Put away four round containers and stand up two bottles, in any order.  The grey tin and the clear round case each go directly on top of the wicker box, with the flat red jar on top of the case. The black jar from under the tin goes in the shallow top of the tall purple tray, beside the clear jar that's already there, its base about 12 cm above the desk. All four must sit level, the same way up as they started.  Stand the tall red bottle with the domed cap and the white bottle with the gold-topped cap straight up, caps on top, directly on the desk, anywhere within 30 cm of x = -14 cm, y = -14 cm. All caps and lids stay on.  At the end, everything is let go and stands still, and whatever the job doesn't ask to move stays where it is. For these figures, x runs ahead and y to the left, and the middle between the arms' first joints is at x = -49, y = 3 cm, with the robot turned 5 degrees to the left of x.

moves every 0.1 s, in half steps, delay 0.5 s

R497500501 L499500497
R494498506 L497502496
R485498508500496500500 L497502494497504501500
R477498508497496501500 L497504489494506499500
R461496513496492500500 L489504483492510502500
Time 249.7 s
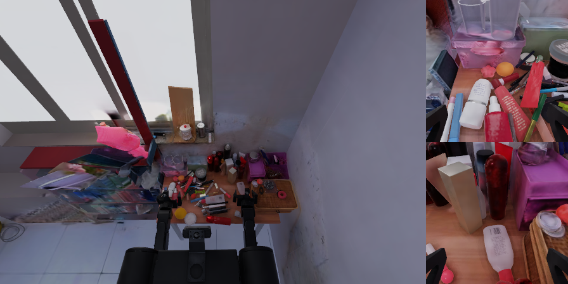C550 R543780383501535594600501498099e552779262 L428780380502535594600498498099e417779260

R445492518496488500500 L486500479489512503500
R425486530494482499500 L481498476484516505500
R411490534491480500500 L481494476484522505500
R395490543491478500500 L476494473482526508500
R388494546488476500500 L472498469477526513500
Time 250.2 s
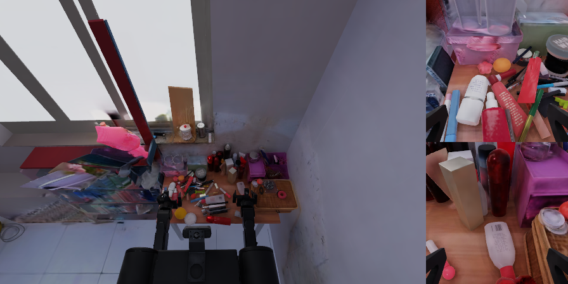C550 R541781382500538592600501500099e552779263 L429781379506539592600497495099e415779260

R381494556487474500500 L473500467476528514500
R381492563486474497500 L477502467474532513500
R378492570486472497500 L474506468474534518500
R376494573486472497500 L473510470473536520500
R384500576485472494500e473458624 L479522468472536521500
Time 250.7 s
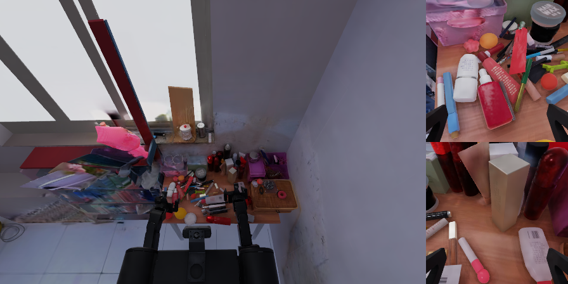C550 R523781388486548587599500516099e549779274 L428784372523557579597497475099e401774259

R385502574483472493500e475446625 L475528470473534524500
R405504566485474490500 L482526474476532519494
R415504560488478493500 L481524481481528519494
R429506546489482496500 L485520485484520516494
R442506535489486496500 L488516489488516514500e459458533
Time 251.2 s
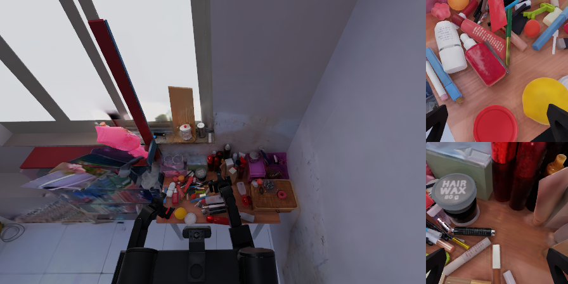C550 R497780403469560574592500538099e542775299 L423787361534578552584499446099e382765263

R462502525495492497500e495462547 L494510494492510507500e462460527
R467500514498494499500e501470535 L484506496495508509500
R485502506500496496500 L493504501
R505502507
R505498507
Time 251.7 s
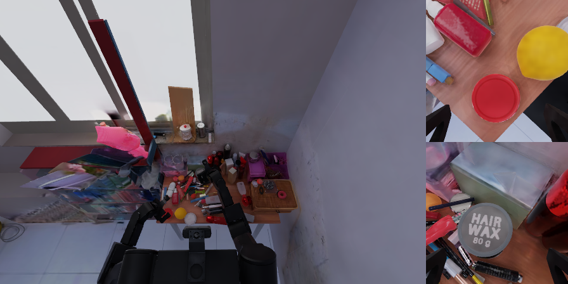C550 R479780418461570560584500555099e537763322 L421792355531591528568499427092e372756271

R505498507
R505498507
R503496506
R500496504
hold
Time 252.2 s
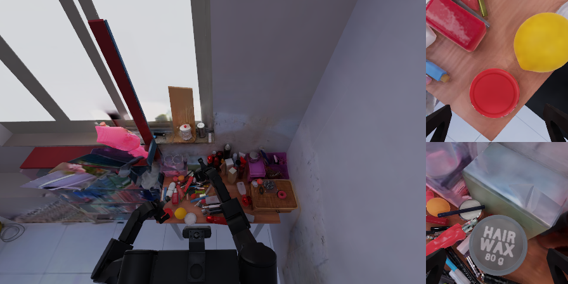C550 R473781419459571557581501558099e536759327 L419794354528593524565500424091e367752274

hold
hold
hold
hold
R495512504 L501514503
R489526508 L502528505
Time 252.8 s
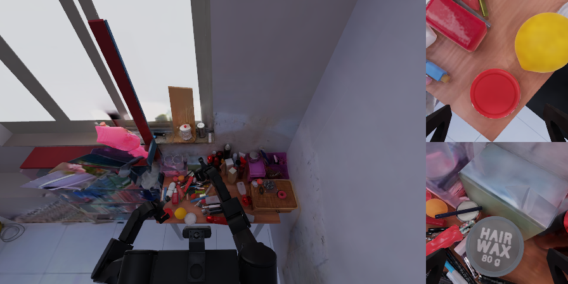C550 R473780420459571557582500558099e536758328 L419794354528593524565500424091e367752274

R489538508 L503540504
R486538504 L505540503e505504507
R485530503e497486514 L510536503e505504507
R481520501e499486515 L507528499
R486514501 L504522502
R497516505 L508520502
R496518503 L512520500
R493514501 L511514501
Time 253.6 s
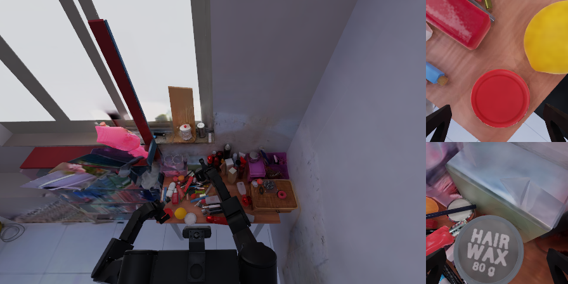C550 R473787422459571558582501557099e536757329 L418800355528593524565500424091e368752275

R488510500 L511514501
R490510501 L511516501
R489508499e500488512 L511514501
R488504498500498500492e501490510 L511508501498500499492
R494498499502496496492 L509504500500500500492
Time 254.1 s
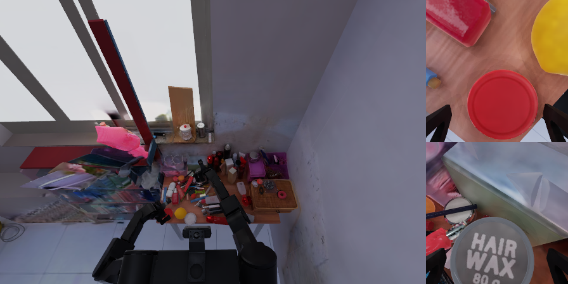C550 R472792423460571557582501557099e535755332 L418805355527593524565500424091e368752275

R505500503499500497494 L511502501501500498492
R507500504 L510502499
R505498503 L510502499
R504498502 L507502499
L504502497
